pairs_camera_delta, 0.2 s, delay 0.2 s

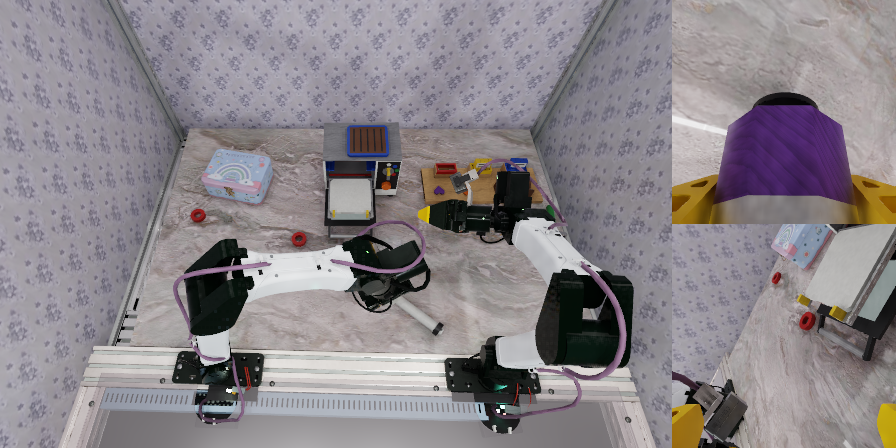R 205 -19 850, -91 -7 41, 41 2 91, 83. L 120 153 858, 29 31 90, 86 -51 -10, 52. Camera 906, -2 -53 -85

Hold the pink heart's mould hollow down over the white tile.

R: position x=-5 y=+2 z=-12 rotation rx=+0.0 ry=-1.7 rz=-0.8 grip=+1 | L: position x=+5 y=-50 z=-16 rotation rx=+24.1 ry=+2.1 rz=+4.9 grip=-12
